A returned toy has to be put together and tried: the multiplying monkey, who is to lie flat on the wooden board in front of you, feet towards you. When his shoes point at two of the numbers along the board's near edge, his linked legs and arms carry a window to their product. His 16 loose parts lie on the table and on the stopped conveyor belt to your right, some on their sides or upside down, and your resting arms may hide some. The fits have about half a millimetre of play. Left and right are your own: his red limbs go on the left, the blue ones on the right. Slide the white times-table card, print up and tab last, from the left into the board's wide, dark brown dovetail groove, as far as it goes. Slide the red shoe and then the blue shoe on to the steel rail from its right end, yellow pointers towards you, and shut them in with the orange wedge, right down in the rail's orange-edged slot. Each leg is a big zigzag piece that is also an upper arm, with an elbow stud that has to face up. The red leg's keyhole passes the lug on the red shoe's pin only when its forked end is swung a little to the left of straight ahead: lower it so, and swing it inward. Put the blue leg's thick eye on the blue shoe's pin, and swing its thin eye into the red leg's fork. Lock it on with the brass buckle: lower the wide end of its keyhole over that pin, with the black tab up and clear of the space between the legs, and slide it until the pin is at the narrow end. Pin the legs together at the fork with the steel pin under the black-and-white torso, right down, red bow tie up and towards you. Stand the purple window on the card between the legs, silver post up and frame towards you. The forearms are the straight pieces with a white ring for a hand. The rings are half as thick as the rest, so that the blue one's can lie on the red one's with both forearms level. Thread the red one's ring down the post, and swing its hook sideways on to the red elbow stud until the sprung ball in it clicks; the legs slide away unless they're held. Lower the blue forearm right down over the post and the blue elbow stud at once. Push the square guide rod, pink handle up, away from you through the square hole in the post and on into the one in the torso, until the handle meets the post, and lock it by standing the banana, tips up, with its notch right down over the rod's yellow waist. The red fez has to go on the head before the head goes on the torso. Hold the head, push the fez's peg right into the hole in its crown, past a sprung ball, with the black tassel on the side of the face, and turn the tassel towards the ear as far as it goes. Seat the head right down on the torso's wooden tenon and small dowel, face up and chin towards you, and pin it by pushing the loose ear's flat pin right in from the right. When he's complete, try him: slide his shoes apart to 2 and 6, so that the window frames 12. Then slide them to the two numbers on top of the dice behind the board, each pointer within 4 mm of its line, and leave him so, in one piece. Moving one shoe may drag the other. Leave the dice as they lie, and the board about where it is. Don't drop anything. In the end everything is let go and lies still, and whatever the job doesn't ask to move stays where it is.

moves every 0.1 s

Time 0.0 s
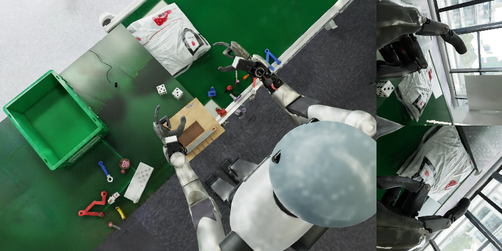C580 R531756369408534482467456584090e614751308 L482738303549472582587523456088e513751207

R512505493502500495500 L494506490495499502500
R524511486503500489500 L489511480489499504500
R530516484503500487500 L487515475488498504500
R531516483504500487500 L487515474488498504500e486508464
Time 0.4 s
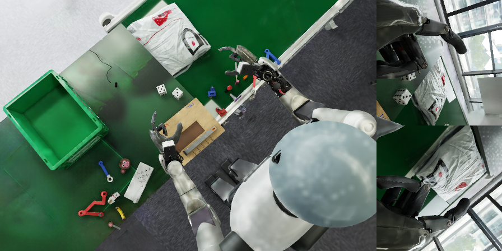C580 R539759364413547484462457582090e623754304 L478741296549485586587521455088e512753199

R532516483504499486500 L487515474487498505500e484506463
R531516483503499487500 L488515475488499506500
R531515484504500487494 L489515476488499505500
R531515483504500487494 L487515475487498504500
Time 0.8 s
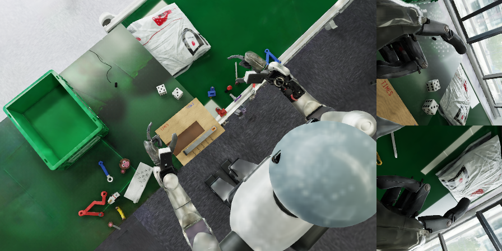C580 R551764357423563487453460579088e637754299 L473747286547504588586519453088e507755186

R531515484503500487500 L487514475488498504500
R531515483503500487495 L487514475488498505500
R531515483504500486495 L487514475488498505500
R530515483504500487500 L487514476488498505500
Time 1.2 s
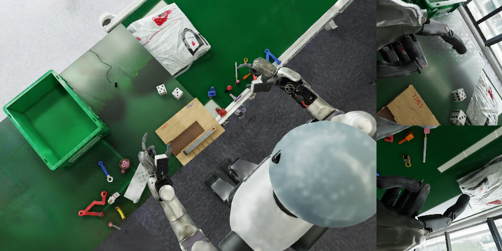C580 R563769350436576491447465577081e649752294 L467753276544522587587516453088e504754176

R530514483503499487495 L487514476488499504500
R532515483503499486494 L487514475487499504500
R531514484504500487500 L487513475488498505500
R530514483503500487491 L488513475488498505500
